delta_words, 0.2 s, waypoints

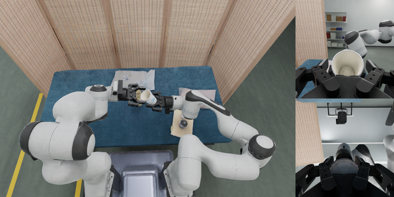R 10 953 555, -98 -17 -5, 5 0 -100, 51. L -7 883 555, 99 13 4, 4 0 -100, 85. Camera 1225, 1 86 52, 100 -1 0

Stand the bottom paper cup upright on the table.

R right 0 cw 1 open 1 L right 21 up 5 away 1 tipaway 1 tipleft 1 close 1
